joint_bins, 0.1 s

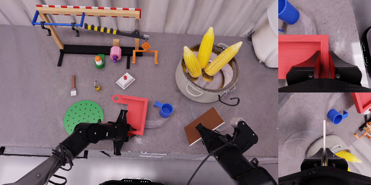R joints 25 59 -62 -12 61 69, 256 -222 208, 63 8 -78, 50 72 48, 4. L joints -33 95 -60 -39 37 -86, 281 15 59, 17 -58 -80, -95 12 -29, 14. Camera 139 0 772, 40 -1 -91, 3 -100 2

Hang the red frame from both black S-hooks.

128 128 128 128 128 128 0 129 126 132 128 112 149 0
